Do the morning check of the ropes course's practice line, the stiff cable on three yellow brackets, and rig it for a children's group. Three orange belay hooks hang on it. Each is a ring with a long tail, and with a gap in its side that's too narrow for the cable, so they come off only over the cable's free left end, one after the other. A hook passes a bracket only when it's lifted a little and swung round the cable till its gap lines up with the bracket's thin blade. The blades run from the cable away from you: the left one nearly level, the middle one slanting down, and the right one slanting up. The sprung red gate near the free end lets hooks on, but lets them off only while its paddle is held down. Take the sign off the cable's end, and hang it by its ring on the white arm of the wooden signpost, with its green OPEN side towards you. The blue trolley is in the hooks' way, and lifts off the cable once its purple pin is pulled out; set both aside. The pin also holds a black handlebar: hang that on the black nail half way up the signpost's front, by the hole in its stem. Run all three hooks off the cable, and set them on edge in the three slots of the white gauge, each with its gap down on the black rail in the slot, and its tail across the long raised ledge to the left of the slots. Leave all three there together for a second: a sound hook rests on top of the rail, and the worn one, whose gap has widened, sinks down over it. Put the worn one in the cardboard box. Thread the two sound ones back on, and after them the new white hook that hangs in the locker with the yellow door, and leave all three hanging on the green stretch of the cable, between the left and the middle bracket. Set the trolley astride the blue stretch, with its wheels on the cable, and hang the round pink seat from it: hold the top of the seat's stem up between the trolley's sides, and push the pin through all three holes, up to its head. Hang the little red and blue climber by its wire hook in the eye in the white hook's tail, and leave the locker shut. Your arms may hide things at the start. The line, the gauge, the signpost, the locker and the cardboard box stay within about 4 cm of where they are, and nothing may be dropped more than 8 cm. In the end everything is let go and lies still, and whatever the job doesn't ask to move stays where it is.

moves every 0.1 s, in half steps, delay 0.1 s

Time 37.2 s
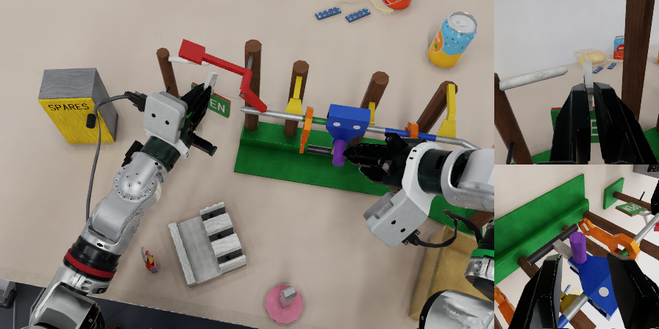C562 R533622321444569546431431520035e550601265 L485627355550494587587508451006e441640274

R519496512512496487500e507462492 L502496500
R518502508508496488500e503466495
R517512502500500490500
R508510500
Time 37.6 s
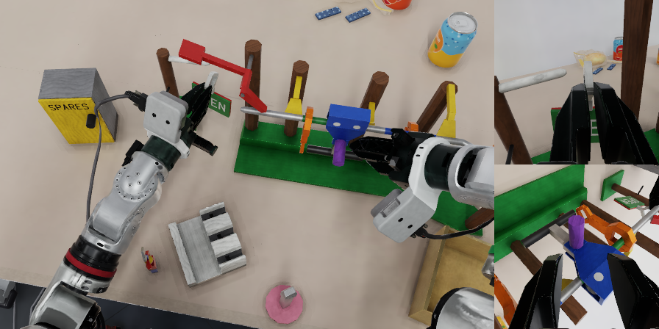C562 R535622323447569549427433514035e550597264 L485626355550493586587508451006e441640274

R504500501
R502496502
R502498502
hold
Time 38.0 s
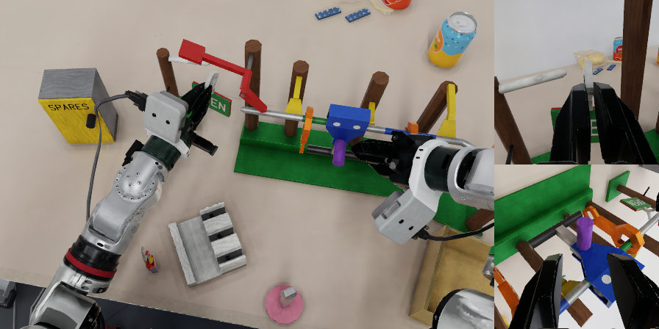C562 R536622323447570549426434514035e551597264 L485626355550493586587508451006e441640274

hold
hold
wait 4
L501500522
L504500544500498502495
